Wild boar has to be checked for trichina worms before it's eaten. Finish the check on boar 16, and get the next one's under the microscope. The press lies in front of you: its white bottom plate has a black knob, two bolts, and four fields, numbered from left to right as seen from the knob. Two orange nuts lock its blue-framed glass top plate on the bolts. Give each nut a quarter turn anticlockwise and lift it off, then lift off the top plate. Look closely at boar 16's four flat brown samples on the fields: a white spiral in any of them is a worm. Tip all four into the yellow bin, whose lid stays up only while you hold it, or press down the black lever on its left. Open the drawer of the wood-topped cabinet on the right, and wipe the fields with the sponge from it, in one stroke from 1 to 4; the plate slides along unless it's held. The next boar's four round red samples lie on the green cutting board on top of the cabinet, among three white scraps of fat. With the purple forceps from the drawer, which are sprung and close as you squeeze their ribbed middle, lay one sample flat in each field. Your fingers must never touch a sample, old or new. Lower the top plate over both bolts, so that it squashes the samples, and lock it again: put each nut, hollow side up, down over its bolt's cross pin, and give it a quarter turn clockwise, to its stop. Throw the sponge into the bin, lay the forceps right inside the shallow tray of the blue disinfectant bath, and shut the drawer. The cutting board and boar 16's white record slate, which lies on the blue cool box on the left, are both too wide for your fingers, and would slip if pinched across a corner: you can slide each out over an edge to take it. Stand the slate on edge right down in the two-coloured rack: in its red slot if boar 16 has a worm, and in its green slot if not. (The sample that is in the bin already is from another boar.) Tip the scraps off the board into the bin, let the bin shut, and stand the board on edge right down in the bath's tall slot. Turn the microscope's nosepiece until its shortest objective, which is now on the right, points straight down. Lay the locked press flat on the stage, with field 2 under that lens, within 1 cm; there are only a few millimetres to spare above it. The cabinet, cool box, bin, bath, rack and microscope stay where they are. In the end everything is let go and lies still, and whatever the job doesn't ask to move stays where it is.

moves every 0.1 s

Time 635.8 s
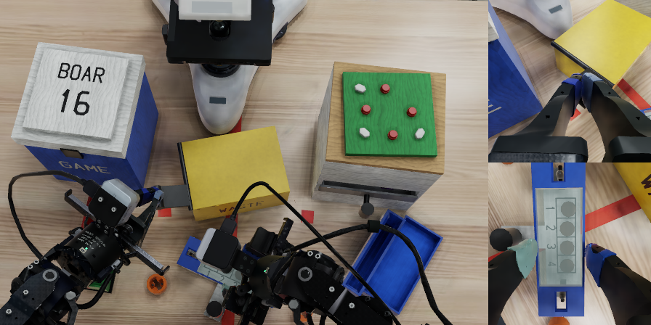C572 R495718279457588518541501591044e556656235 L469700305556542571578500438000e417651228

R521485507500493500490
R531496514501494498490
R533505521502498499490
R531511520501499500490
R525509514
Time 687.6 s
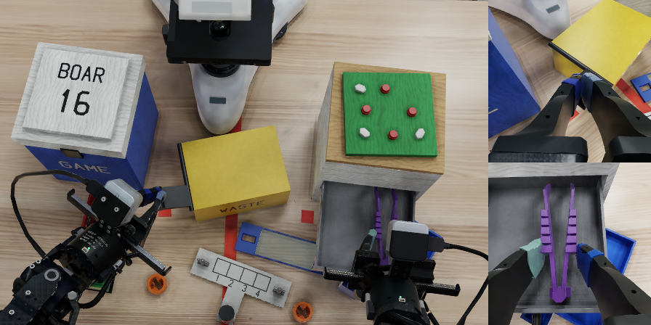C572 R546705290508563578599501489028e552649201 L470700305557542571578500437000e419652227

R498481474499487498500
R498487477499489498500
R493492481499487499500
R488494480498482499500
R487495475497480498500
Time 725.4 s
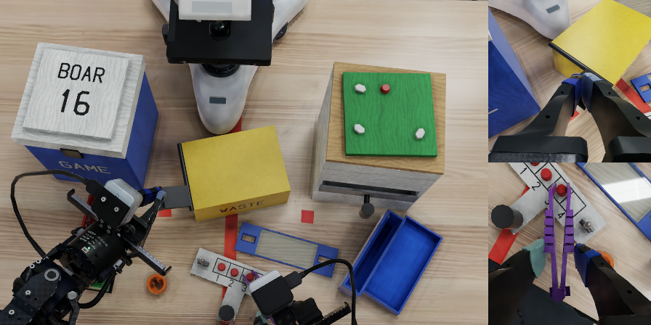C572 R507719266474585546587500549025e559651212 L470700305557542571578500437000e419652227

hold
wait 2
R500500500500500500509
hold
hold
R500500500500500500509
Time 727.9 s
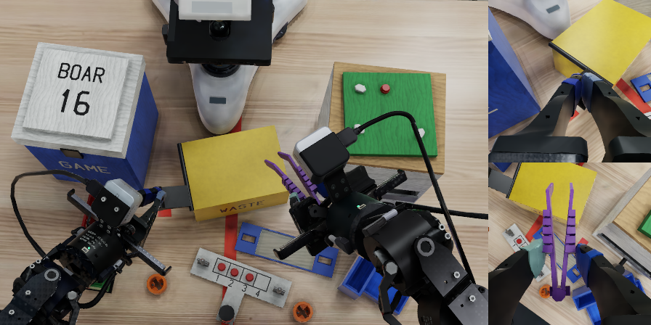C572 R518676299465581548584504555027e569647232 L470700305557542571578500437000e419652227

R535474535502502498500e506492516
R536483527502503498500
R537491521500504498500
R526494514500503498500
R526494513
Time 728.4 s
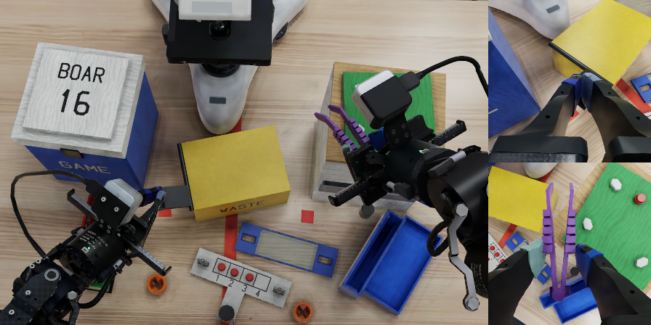C572 R531670310467580550585502553027e572643237 L470700305557542571578500437000e419652227

R530495513500502499500
R538494518501504498500
R526495513
R522497510
R520499509501502500500
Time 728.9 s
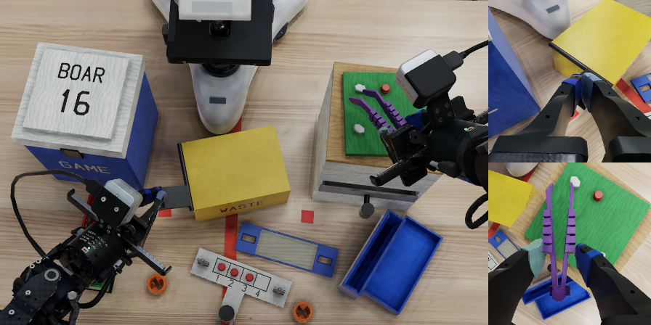C572 R543669315469581550586501551027e574640238 L470700305557542571578500437000e419652227

R521500509501503500500
R517500508
R514499506501501500500
R512499505
R511499504501501500500
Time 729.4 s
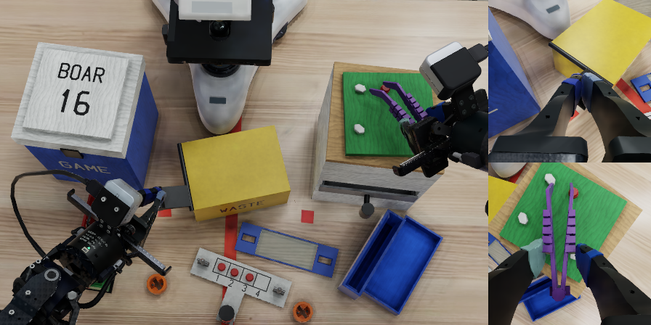C572 R549669318469580551587502550027e574639238 L470700305557542571578500437000e419652227

R509499504
R506501502
R504503501
R503505500
R503504500
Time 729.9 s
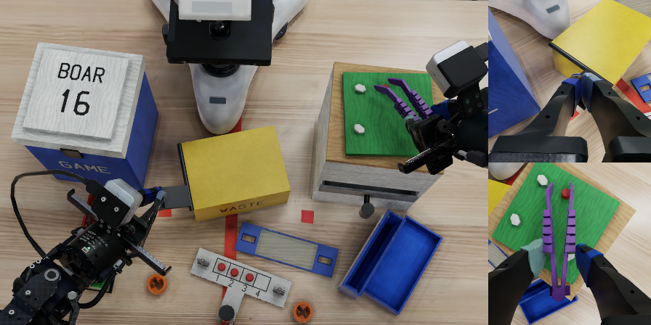C572 R550670319469579553587501549027e574639238 L470700305557542571578500437000e419652227

R503502499
R503501500
R503501500
R503501500
R503500500
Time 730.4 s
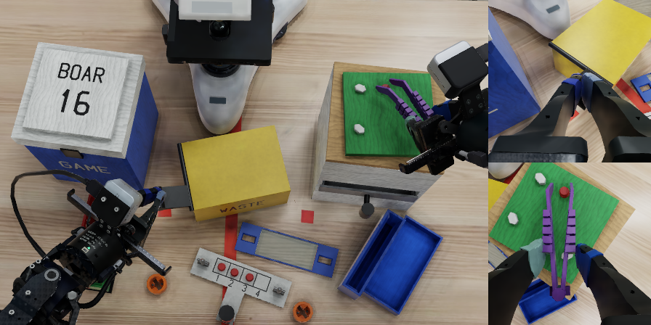C572 R551670319469579553587501549027e574639238 L470700305557542571578500437000e419652227

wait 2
R501503499
R502505499
R502506499
R501505500
R500505500
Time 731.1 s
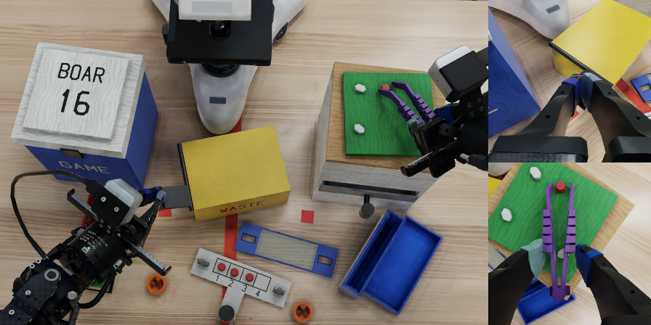C572 R552672319470579553587500549027e574639238 L470700305557542571578500437000e419652227

R500505500
R499504500500500501490
R498503499
R498502499500500500492
R499501499500500500493
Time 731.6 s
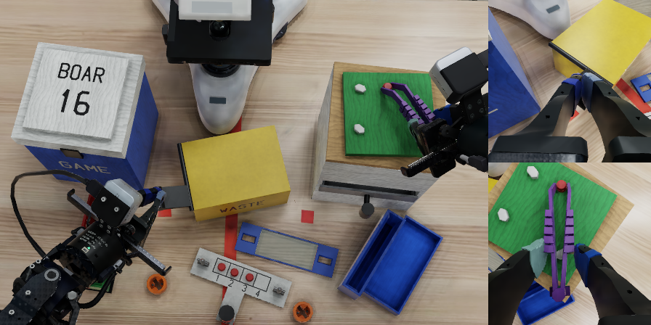C572 R552673319470579554587500549025e574640237 L470700305557542571578500437000e419652227

R499501499499500500493
hold
hold
hold
hold
hold
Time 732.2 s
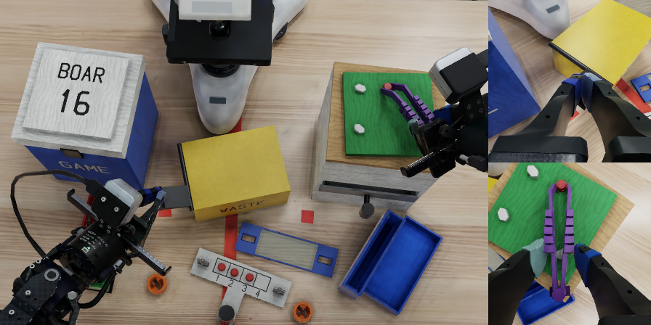C572 R552673319470579553587500549025e574640238 L470700305557542571578500437000e419652227

R500497500
R500494500
R501488501
R501483501
R488484496501500498490
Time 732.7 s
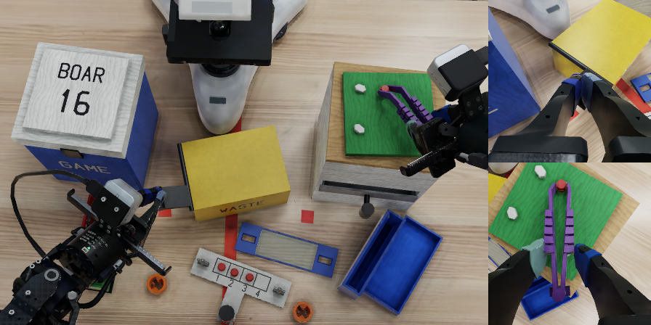C572 R550671317470581550587502549025e574639238 L470700305557542571578500437000e419652227

R476488489501499495490
R467492485500498495490
R477496489499498497490
R476496489499498497490
R473494487499499495490
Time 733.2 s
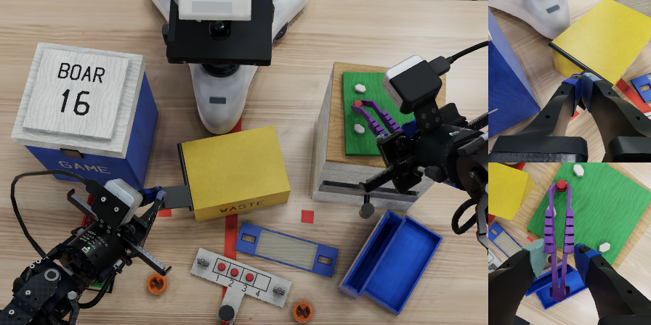C572 R539669311477585547587496550025e573640239 L470700305557542571578500437000e419652227

R463493485500497496490
R476494492501498497490
R480501488500499498490
R480507482500500498490e501498501
R472510475499498498490e500499501
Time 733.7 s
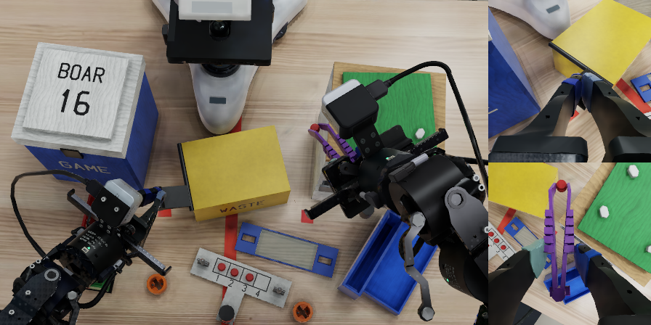C572 R526670303480587544585493551025e571643242 L470700305557542571578500437000e419652227

R484507485
R491511485499499500490
R493518482500501501490
R491526473498501501490
R494517482
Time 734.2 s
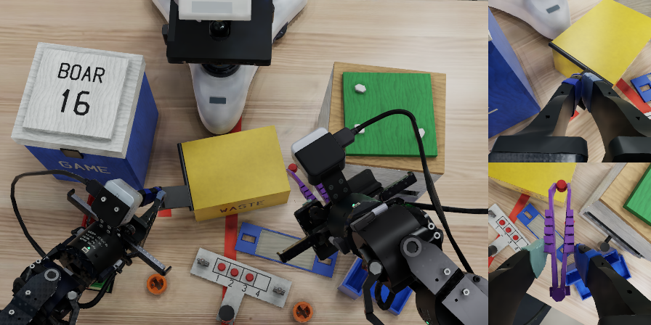C572 R521679293480589541585495552025e571644237 L470700305557542571578500437000e419652227

R495517483
R495520482501501501490e504498484
R493528472498501502490
R497518483
R497518482498501500490
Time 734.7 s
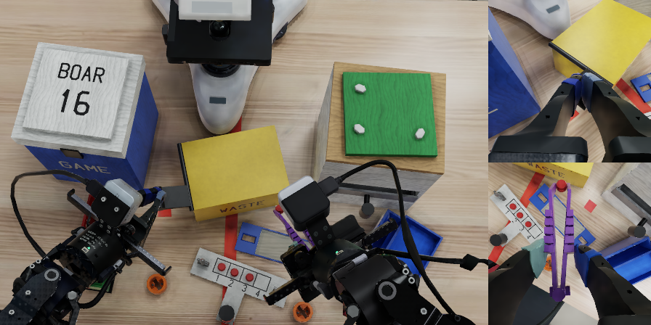C572 R517688284479589541586497551025e571644230 L470700305557542571578500437000e419652227

R496521482
R493528473498501501490
R495518482
R496518482498501501490
R494521482
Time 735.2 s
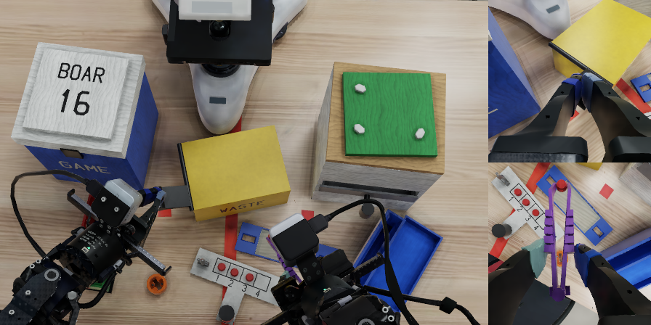C572 R515698275479589541587497550025e570645224 L470700305557542571578500437000e419652227

R493527475498501501490e490505477
R495519482e491505480
R498518488497501500490
R500517494498501499490
R499516495498500498490
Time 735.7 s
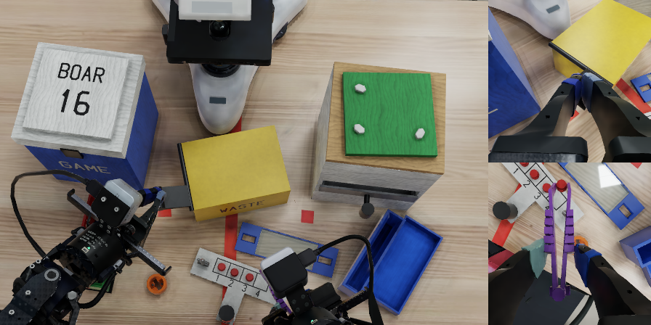C572 R513708267480591536587500548025e566647217 L470700305557542571578500437000e419652227

R498513495498500498490
R498511496498500499490
R499509498
R499506500499500500490e494503494
R499505501e494503494
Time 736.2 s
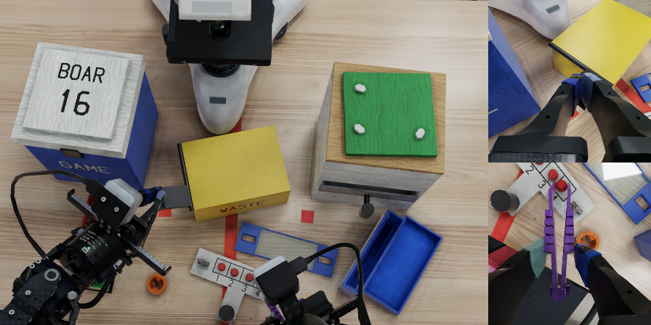C572 R511712265481593532587501549025e563649217 L470700305557542571578500437000e419652227

R501506502
R503507502
R501506503
R501504503
R500501503
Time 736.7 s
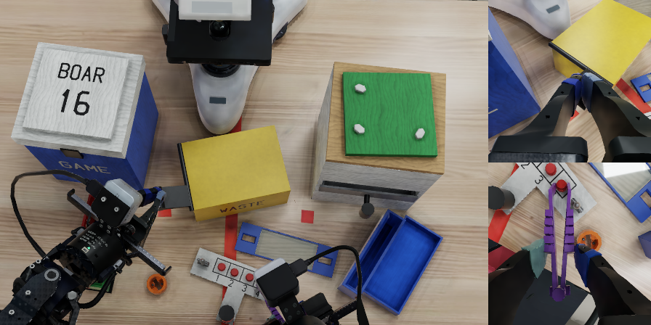C572 R512715264481593532587501549025e562650216 L470700305557542571578500437000e419652227

R500500503
R500499503
R501499503
R500499503
R501500503
R501500502
hold
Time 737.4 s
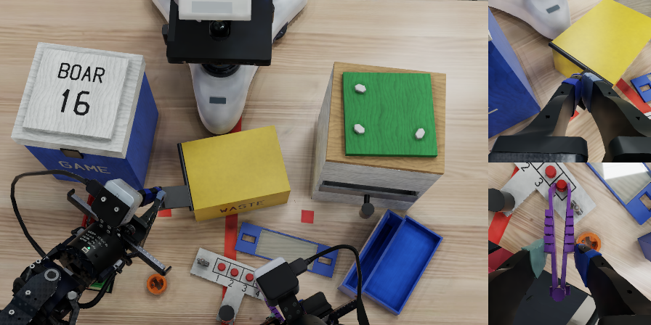C572 R511715265481593532587501549025e562650216 L470700305557542571578500437000e419652227

hold
hold
R501500501501500499509
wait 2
R500500499500500500509
hold
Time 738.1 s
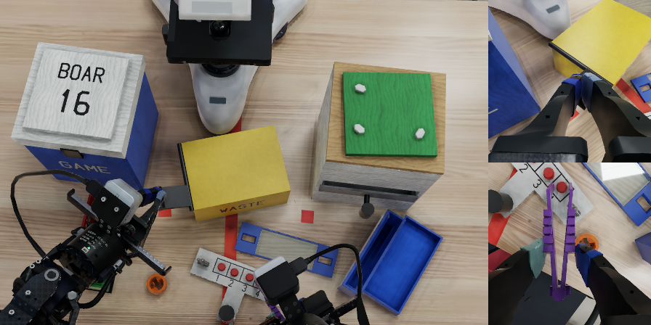C572 R512715265481592533587500549027e562650216 L470700305557542571578500437000e419652227

hold
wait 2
R499496500
R499492499499500501500
R500487499
R500483500
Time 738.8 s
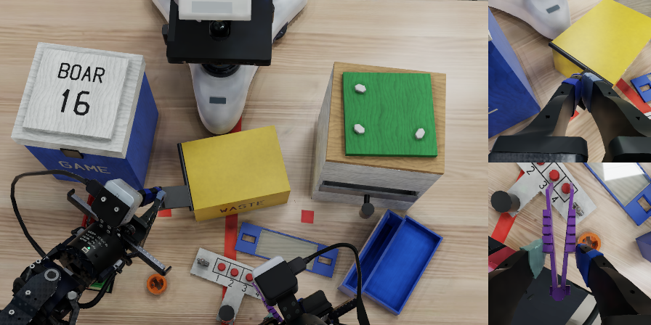C572 R511712265480593532587501549027e563649215 L470700305557542571578500437000e419652227

R515485503502507500500
R529487505505514500500
R527493503503512499500
R526492503503512499500e502488481
R531490505504515500500e501486477
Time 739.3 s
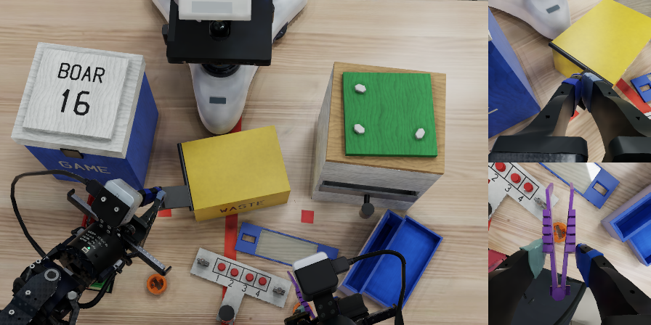C572 R523707266488591541595498531027e566644210 L470700305557542571578500437000e419652227

R524493502502511500500
R524494504503511500500
R531492507505515500500
R526495504503511498500e494493483
R522498506503512499500e486501481
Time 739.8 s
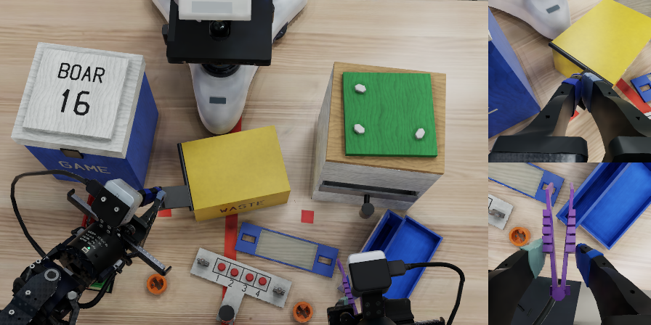C572 R535704268499588548599496510027e566639203 L470700305557542571578500437000e419652227

R523499509505516501500
R527501511506519500500
R525504511505519499500
R523507513506519500500e470517490
R522507516507519500500e465521492
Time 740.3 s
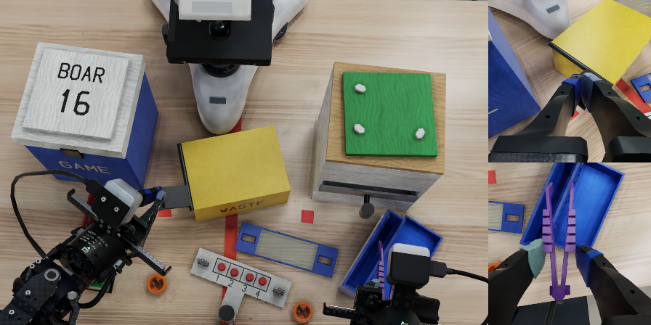C572 R546705274514583554598497480027e557643197 L470700305557542571578500437000e419652227

R522508515506519500500
R520507515506517500500
R515504511504512499500e476514502
R508508506503508500500e474512501
R503511504502507501500
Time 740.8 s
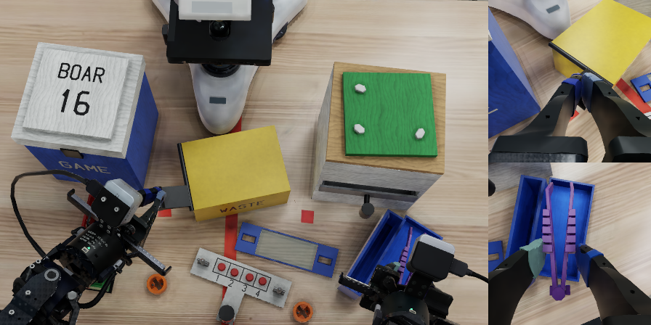C572 R553709278527578556591499459027e544650198 L470700305557542571578500437000e419652227

R504511502501506500500
R503508504502505500500
R503508502502504500500e482506502
R503507502501504500500e482506502
R502507502501505501500
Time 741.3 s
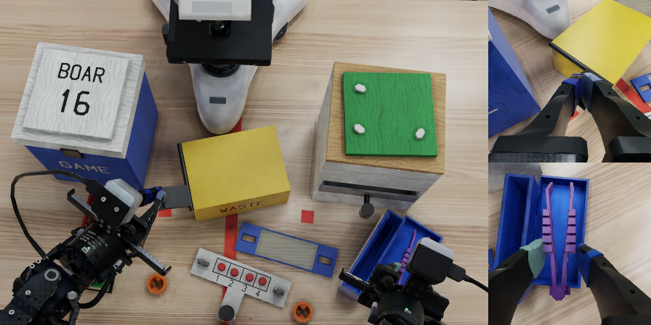C572 R555713279531577556588499452027e538653199 L470700305557542571578500437000e419652227

R502506504502504500500
R501504502501503500500
R501502501
hold
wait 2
R502503501
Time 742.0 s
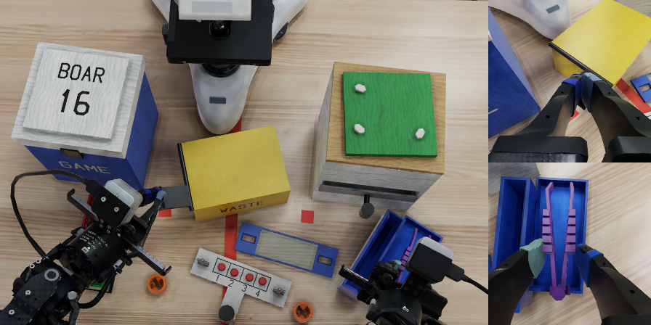C572 R555715280533576556586499450027e537654200 L470700305557542571578500437000e419652227

R502506501499501501500
R502509501
R500509501
R499509500
R498508501
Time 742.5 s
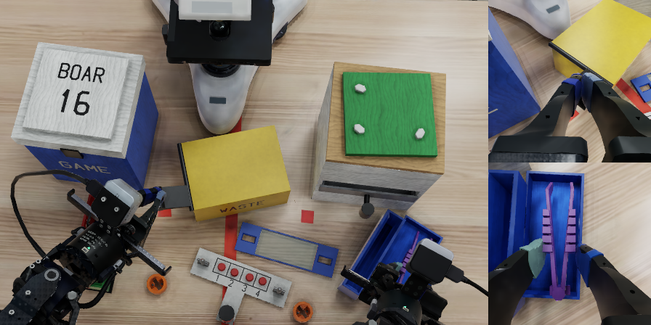C572 R556718280534577554586498449027e536655202 L470700305557542571578500437000e419652227

R499507501
R499508501
R498506501
R498503501
R498500501
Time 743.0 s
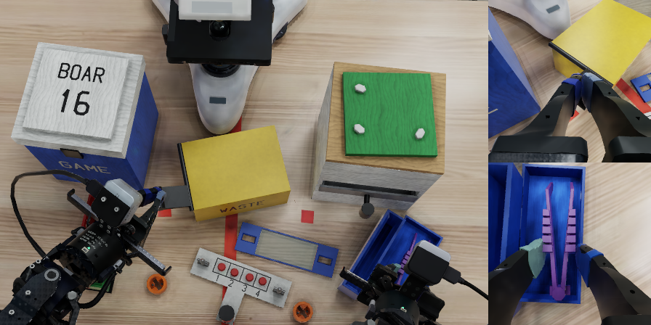C572 R556721280534577554586499449027e536656203 L470700305557542571578500437000e419652227

hold
hold
hold
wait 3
R500500500500500500514
R500500500500500500507
